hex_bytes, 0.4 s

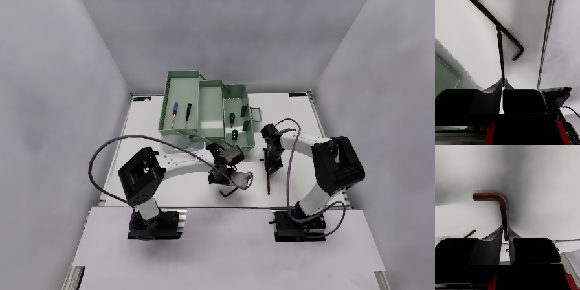R 231 834 338, 0 100 -1, 99 0 -11, 10. L -21 796 277, 14 99 -4, -23 0 -97, 5. Camera 854, -2 86 51, 100 2 0

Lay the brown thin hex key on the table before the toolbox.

8027FE7FC800800800FFF8007FF8067FC7FA7FFFFF
